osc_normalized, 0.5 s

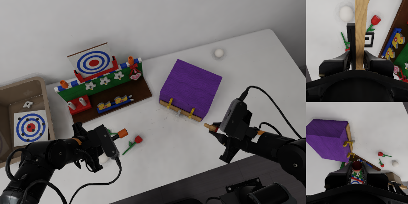R 216 -224 213, 55 30 -78, -67 71 -20, 19. L 290 114 159, 20 -30 -93, 97 21 14, 23. Camera 130 -7 767, 37 -11 -92, -30 -96 0

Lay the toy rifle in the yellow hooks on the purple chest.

[0.012, 0.282, -0.004, -0.051, -0.055, 0.562, 1.00, -0.229, -0.234, 0.033, -0.067, -0.120, -0.215, 1.00]
